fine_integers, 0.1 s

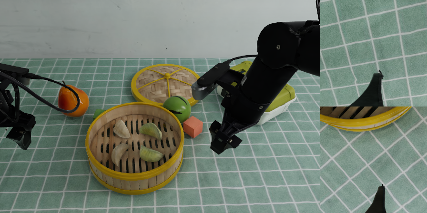R 357 -111 117, 12 19 -98, 77 -64 -3, 69. L 360 309 118, 12 7 -99, -22 -97 -10, 69. Camera 11 27 510, 74 -2 -67, -2 -100 1
35675,-11129,11746,-27225,-12747,-2813,6858,35951,30891,11833,-30323,3421,-1775,6916

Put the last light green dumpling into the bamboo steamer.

35001,-16068,12328,-27523,-11866,-3103,7016,35961,30889,11848,-30317,3396,-1758,7034
